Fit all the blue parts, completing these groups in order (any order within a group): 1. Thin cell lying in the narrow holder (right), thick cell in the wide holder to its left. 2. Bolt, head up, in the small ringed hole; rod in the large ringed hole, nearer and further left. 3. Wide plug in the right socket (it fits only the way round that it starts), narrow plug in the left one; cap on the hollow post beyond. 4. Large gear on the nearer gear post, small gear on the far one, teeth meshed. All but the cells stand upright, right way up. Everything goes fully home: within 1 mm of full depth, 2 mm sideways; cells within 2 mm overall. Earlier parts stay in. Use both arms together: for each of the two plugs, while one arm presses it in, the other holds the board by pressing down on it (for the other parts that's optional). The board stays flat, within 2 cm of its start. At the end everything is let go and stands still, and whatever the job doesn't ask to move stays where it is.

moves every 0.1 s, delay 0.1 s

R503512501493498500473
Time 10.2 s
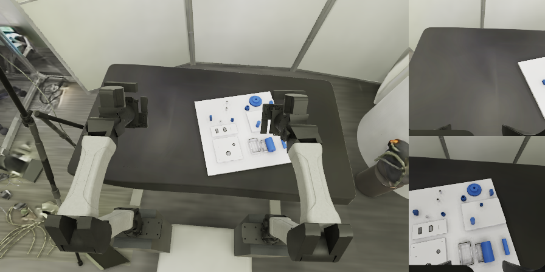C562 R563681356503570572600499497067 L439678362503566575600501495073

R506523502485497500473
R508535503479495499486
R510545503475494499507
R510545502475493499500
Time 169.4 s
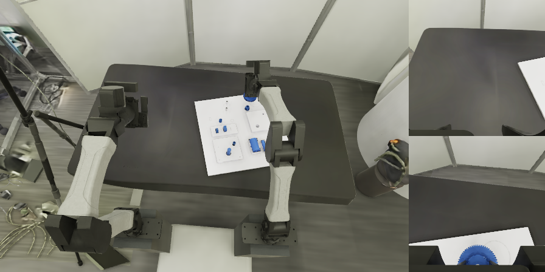C562 R550713417495570572600501506029 L439677362503566575600501495073

R454485478509491502490
R456485478508492502490
R455488479508491502490
R458490480509492502490
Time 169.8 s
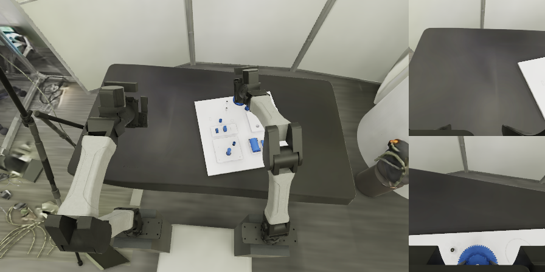C562 R537714413488564576599501515029 L439677362503566575600501495073

R464492481507493502490
R474498483505495502490
R483500487505496502490
R488500489504497501490
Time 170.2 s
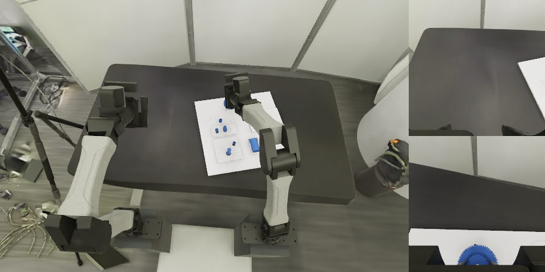C562 R530718410483560578598501520029 L439677362503566575600501495073

R490498489503498501490
R489496491503498501490
R489497491502498501490
R490499491
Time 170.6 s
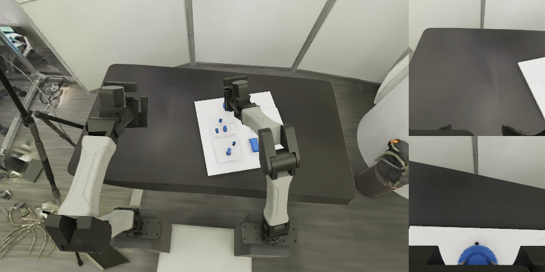C562 R529720409483559579598501521029 L439677362503566575600501495073

R491501491
R491505491
R491505491
R491504491
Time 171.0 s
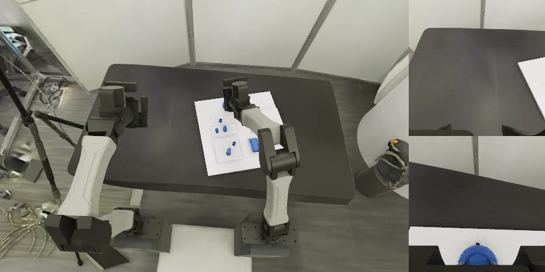C562 R529720410483557580598501521029 L439677362503566575600501495073

R491504490
R491504490
R491504490
R493501492
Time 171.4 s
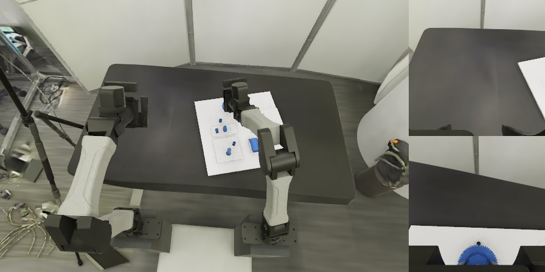C562 R528722408482558579598501522029 L439677362503566575600501495073

R496495497
R499492500
R500492500
R500492500
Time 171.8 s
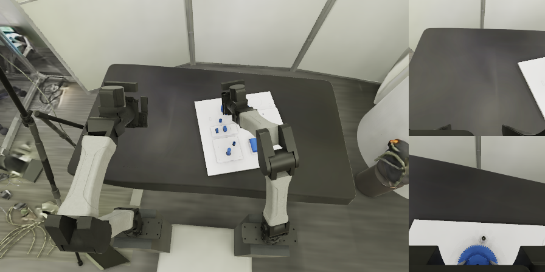C562 R527723407481559579597501522029 L439677362503566575600501495073

R500492500
R500493501
R500495501
hold
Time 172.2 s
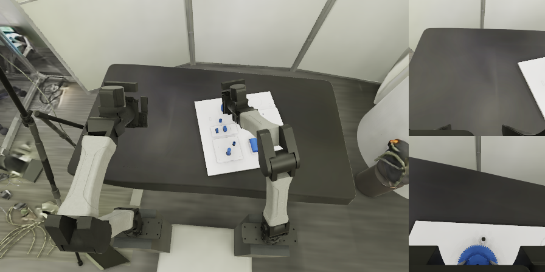C562 R527721407481558579597501522029 L439677362503566575600501495073

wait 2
R499502501
R498504501
R498506500500499500490
R498509500
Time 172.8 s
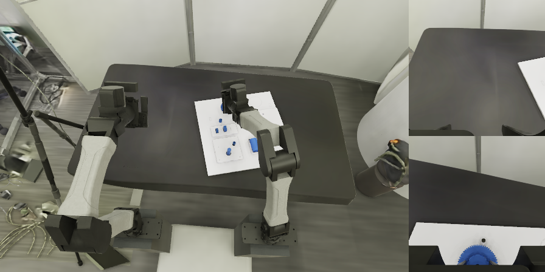C562 R527720408481557580598501522029 L439677362503566575600501495073

R499511499
R498513499
R498513499
R498514500
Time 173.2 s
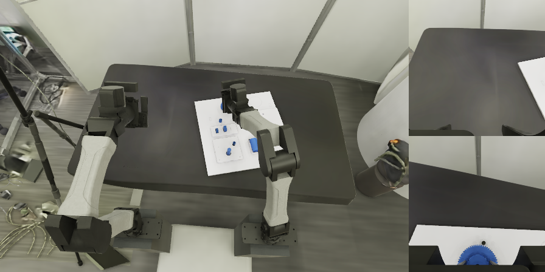C562 R527720408481556581598501522029 L439677362503566575600501495073

R498515500
R498515501
R498516502
R498516502497499500490
R498517502496499499490
R498517502494499499490
R498517502493499499490
R497515505494499499490
R497513507495499499490
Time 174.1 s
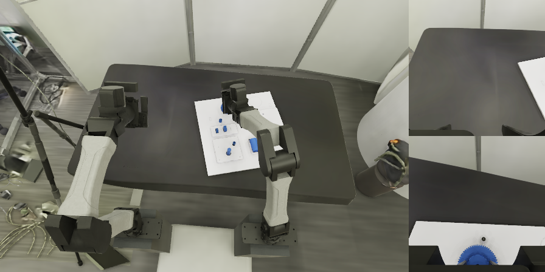C562 R527721407481559579598501522029 L439677362503566575600501495073

R497514506494499499490
R497516506493500499490
R497516506493500499490
R497515506494500499490
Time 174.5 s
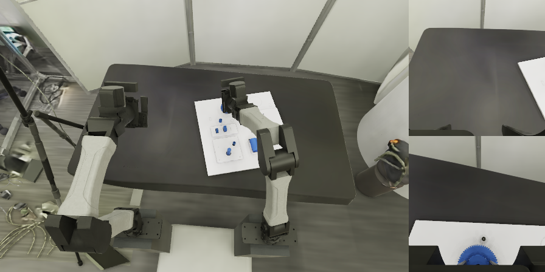C562 R527721407482563575598501522029 L439677362503566575600501495073

R497515506494499499490
R497515506494499498490
R497516506494499498490
R497516505495499499490
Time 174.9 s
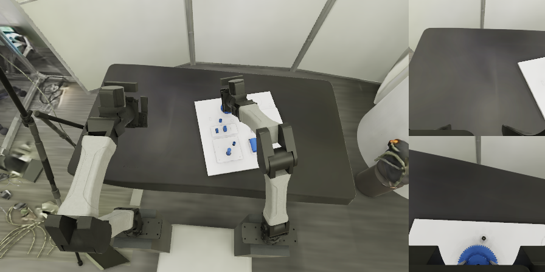C562 R527721407483566573598501522029 L439677362503566575600501495073

R497515505497499499490
R498515504497499499490
R498515504497499499490
R498515504497499499490
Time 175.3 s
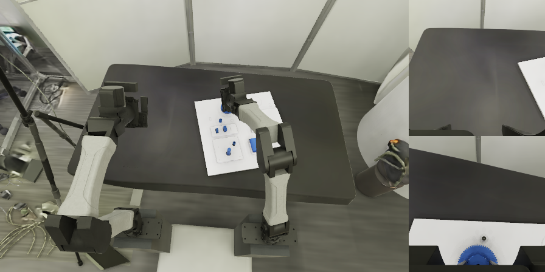C562 R527722408483567572598501522029 L439677362503566575600501495073

R498513503
R498508501
R500505500
hold
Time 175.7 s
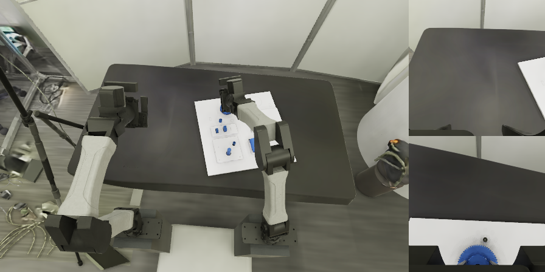C562 R526725409483568571598501522029 L439677362503566575600501495073

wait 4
R500501500499500500490
R500501501497500499490
R501502501497500499490
R501502501497500499490
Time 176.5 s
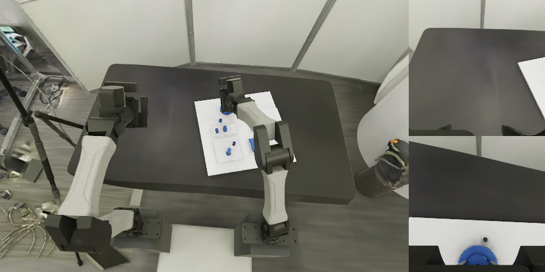C562 R526725409483570569598501522029 L439677362503566575600501495073

R501502501497500499490
R501501502497500499490
R502504502
R502506501
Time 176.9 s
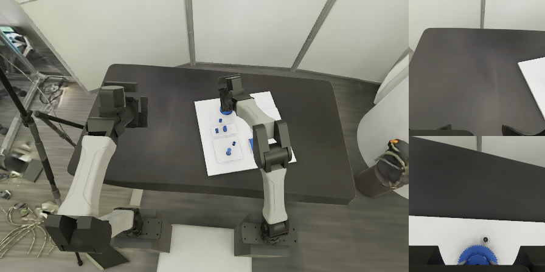C562 R526727409484573566597501522029 L439677362503566575600501495073

R501505501
R502503501
R502502501500501500516
R502501501500501500516
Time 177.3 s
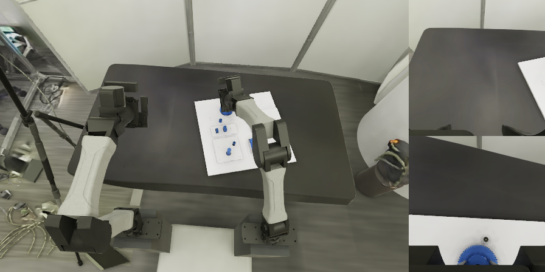C562 R526727409484574566597501522037 L439677362503566575600501495073

R502500501500501500515
R502499501
R501492501
R501487501502501501500
